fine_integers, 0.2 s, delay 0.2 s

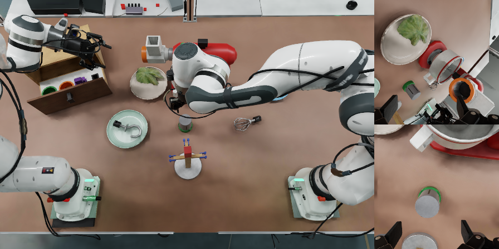R 300 23 185, -5 -2 -100, 28 -96 1, 89. L 514 368 253, -5 -85 -52, 58 -45 68, 89. Camera -106 22 1058, 36 1 -93, 0 -100 -1
30020,2265,18496,30937,4385,-893,8860,51440,36788,25313,20495,6274,-4237,8873

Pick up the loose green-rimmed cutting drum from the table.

29010,3750,12656,31027,4876,-110,8864,52896,29680,25757,15578,5826,-6233,8842
